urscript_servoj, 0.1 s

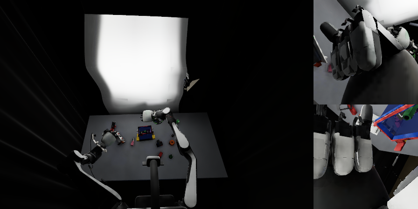R joints -13 -109 140 -108 65 3, 591 8 152, -6 1 -100, -17 -99 0, 90, tips 25 135 75, 29 18 84, 25 75 10, 40 75 -2, 55 74 -17. L joints 78 -51 70 -3 -75 105, 476 344 129, 44 -4 -90, 57 -76 31, 47, tips 33 -110 72, 34 -38 74, 16 -73 11, 30 -72 -4, 44 -72 -18. Camera -43 -9 1192, 62 -3 -79, -2 -100 3
servoj([-0.2218, -1.8943, 2.4375, -1.8815, 1.1365, 0.0581]) # right
rq_move(15) # right
set_thumb([0.025, 0.135, 0.075]) # right
set_index([0.029, 0.018, 0.084]) # right
set_middle([0.025, 0.075, 0.010]) # right
set_ring([0.040, 0.075, -0.002]) # right
set_little([0.055, 0.074, -0.017]) # right
servoj([1.3626, -0.8910, 1.2133, -0.0480, -1.3098, 1.8241]) # left
rq_move(130) # left
set_thumb([0.033, -0.110, 0.072]) # left
set_index([0.034, -0.038, 0.074]) # left
set_middle([0.016, -0.073, 0.011]) # left
set_ring([0.030, -0.072, -0.004]) # left
set_little([0.044, -0.072, -0.018]) # left

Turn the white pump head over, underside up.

rq_move(1) # right
set_thumb([0.025, 0.134, 0.075]) # right
set_index([0.030, 0.018, 0.084]) # right
servoj([1.3800, -0.9581, 1.2394, -0.0925, -1.3374, 1.8650]) # left
rq_move(114) # left
set_thumb([0.033, -0.109, 0.072]) # left
